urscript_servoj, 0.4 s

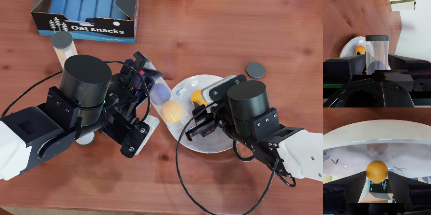R joints 30 101 40 23 0 -3, 362 -76 42, 66 42 -62, -55 84 -1, 36. L joints -40 82 48 4 4 97, 329 31 168, 64 -59 -50, 32 -40 86, 41. Camera -3 6 741, 44 1 -90, 4 -100 1
servoj([0.5207, 1.7664, 0.6986, 0.3993, 0.0046, -0.0444]) # right
rq_move(149) # right
servoj([-0.7012, 1.4252, 0.8438, 0.0626, 0.0654, 1.6902]) # left
rq_move(135) # left

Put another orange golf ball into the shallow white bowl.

servoj([0.5240, 1.7150, 0.6879, 0.3667, 0.0036, -0.0372]) # right
rq_move(106) # right
rq_move(255) # left
